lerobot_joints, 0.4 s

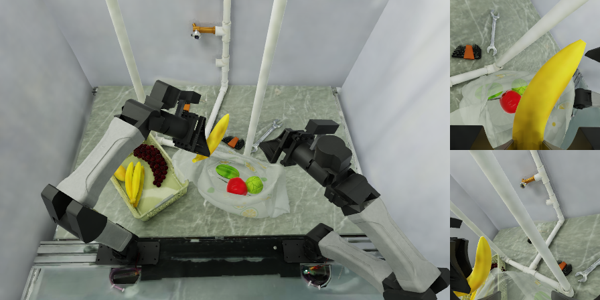R joints 34 43 56 -27 3 30, 225 -136 311, 83 51 -25, 35 -81 -47, 66. L joints -30 86 93 -62 35 -9, 226 56 271, 12 -73 -67, -57 -60 56, 30. Camera -177 18 953, 52 -3 -86, -2 -100 3
{"right_j1.pos": 34.2, "right_j2.pos": 43.5, "right_j3.pos": 55.8, "right_j4.pos": -26.8, "right_j5.pos": 2.7, "right_j6.pos": 30.0, "right_grip.pos": 89, "left_j1.pos": -30.0, "left_j2.pos": 85.8, "left_j3.pos": 92.6, "left_j4.pos": -61.8, "left_j5.pos": 35.1, "left_j6.pos": -9.5, "left_grip.pos": 40}

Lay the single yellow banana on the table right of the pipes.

{"right_j1.pos": 39.9, "right_j2.pos": 40.0, "right_j3.pos": 52.1, "right_j4.pos": -20.8, "right_j5.pos": 3.4, "right_j6.pos": 36.0, "right_grip.pos": 89, "left_j1.pos": -32.8, "left_j2.pos": 89.0, "left_j3.pos": 94.9, "left_j4.pos": -58.1, "left_j5.pos": 42.7, "left_j6.pos": -6.3, "left_grip.pos": 26}
